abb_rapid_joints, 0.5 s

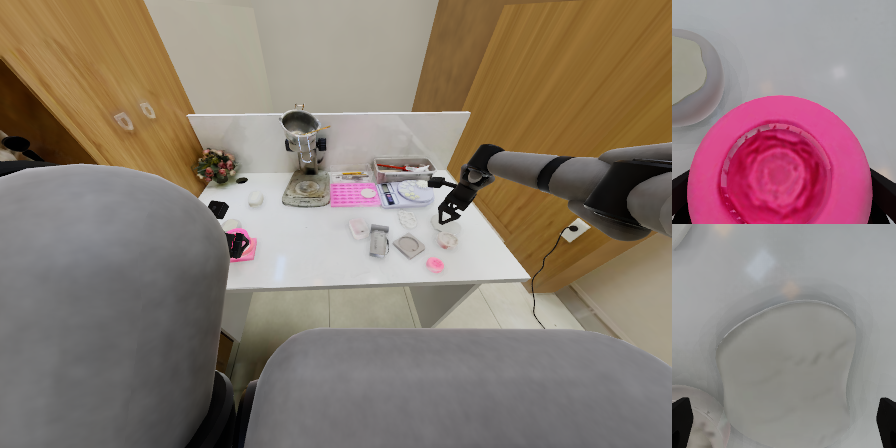R joints -62 35 -61 -55 18 45 -55, 582 -327 52, 7 7 -100, 73 -68 0, 89. L joints -43 89 -73 -109 75 1 3, 451 365 64, 69 -14 -71, -20 -98 0, 75. Torso joints 560. Base. Camera 67 61 534, 70 0 -72, 0 -100 0
T_ROB_R: MoveAbsJ [-61.6,35.5,-61.4,-55.1,17.6,44.7,-55.4], vmax, fine, tool0;
T_ROB_R: g_MoveTo 88.5;
T_ROB_L: MoveAbsJ [-43.2,88.8,-72.7,-109.2,74.7,0.9,2.9], vmax, fine, tool0;
T_ROB_L: g_MoveTo 75.0;
Set_torso [560.0];
Set_base [0.0,0.0,0.0];

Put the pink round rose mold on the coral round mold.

T_ROB_R: g_MoveTo 90.0;
T_ROB_L: MoveAbsJ [-42.9,88.4,-72.7,-109.1,74.4,0.6,3.1], vmax, fine, tool0;
T_ROB_L: g_MoveTo 34.5;
